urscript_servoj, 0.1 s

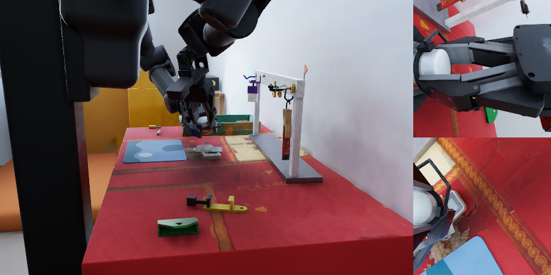R joints -71 -45 101 -136 68 -43 59, 220 -51 133, 20 28 -94, -82 58 -1, 41. L joints -18 48 -76 -103 9 -19 -8, 229 -48 98, 18 -96 -22, -96 -13 -24, 41. Camera 73 -1070 334, 15 96 -24, 99 -15 0
servoj([-1.2425, -0.7922, 1.7697, -2.3715, 1.1799, -0.7475, 1.0254]) # right
rq_move(157) # right
servoj([-0.3162, 0.8408, -1.3305, -1.7937, 0.1609, -0.3292, -0.1342]) # left
rq_move(156) # left

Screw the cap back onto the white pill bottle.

servoj([-1.1261, -0.8778, 1.7268, -2.3898, 1.0820, -0.4745, 1.1083]) # right
rq_move(255) # right
servoj([-0.3162, 0.8406, -1.3301, -1.7935, 0.1614, -0.3282, -0.1341]) # left
rq_move(255) # left
